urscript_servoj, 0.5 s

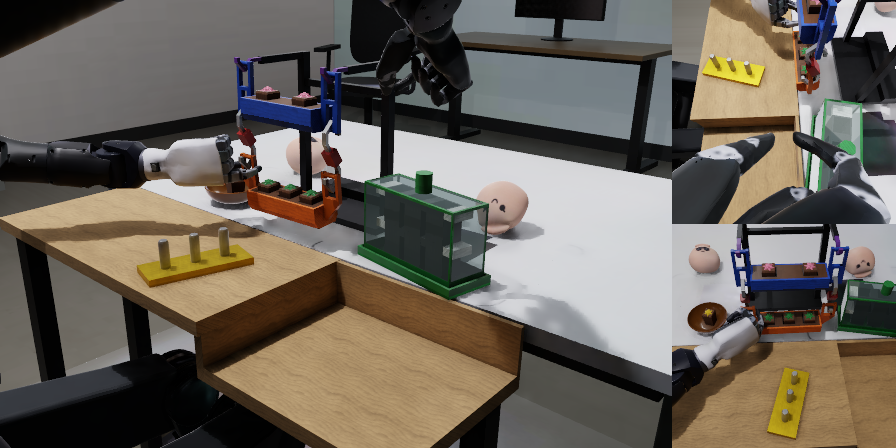R joints -105 -68 118 3 77 6 4, 514 -246 279, 1 70 -71, 100 -1 0, 14, tips -4 99 167, -4 133 183, -15 93 120, -33 96 122, -55 97 119. L joints -38 33 -44 19 130 7 25, 561 107 101, 100 1 -10, 2 -100 3, 34, tips -1 108 159, 0 164 168, 8 104 106, 27 105 107, 46 109 110. Camera -155 -801 418, 67 66 -34, 70 -72 -1
servoj([-1.8341, -1.1888, 2.0647, 0.0574, 1.3353, 0.0968, 0.0770]) # right
rq_move(213) # right
set_thumb([-0.004, 0.099, 0.167]) # right
set_index([-0.004, 0.133, 0.183]) # right
set_middle([-0.015, 0.093, 0.120]) # right
set_ring([-0.033, 0.096, 0.122]) # right
set_little([-0.055, 0.097, 0.119]) # right
servoj([-0.6668, 0.5691, -0.7766, 0.3243, 2.2678, 0.1163, 0.4387]) # left
rq_move(160) # left
set_thumb([-0.001, 0.108, 0.159]) # left
set_index([0.000, 0.164, 0.168]) # left
set_middle([0.008, 0.104, 0.106]) # left
set_ring([0.027, 0.105, 0.107]) # left
set_little([0.046, 0.109, 0.110]) # left

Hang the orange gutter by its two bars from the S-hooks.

rq_move(202) # right
set_thumb([-0.004, 0.099, 0.166]) # right
set_index([-0.004, 0.132, 0.182]) # right
servoj([-0.6608, 0.5701, -0.7778, 0.3228, 2.2736, 0.1033, 0.4380]) # left
rq_move(255) # left
